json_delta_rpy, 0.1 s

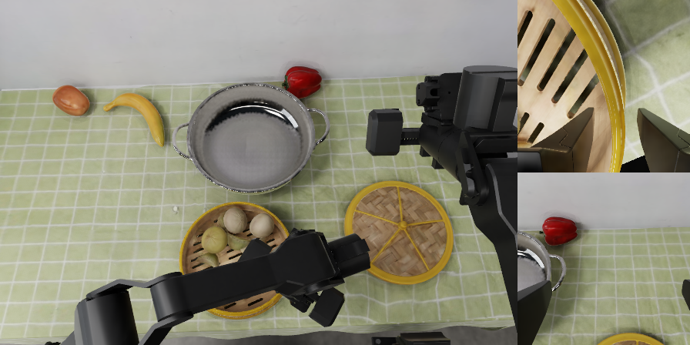R 354 -296 289, 76 0 -65, 0 -100 0, 86. L 141 -92 44, 5 8 -100, -55 -83 -9, 29. Camera 26 -47 806, 42 0 -91, -2 -100 -1

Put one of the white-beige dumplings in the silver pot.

{"left": {"rotation": {"roll": -0.1, "pitch": 0.1, "yaw": -0.2}, "grip": 0.31}}
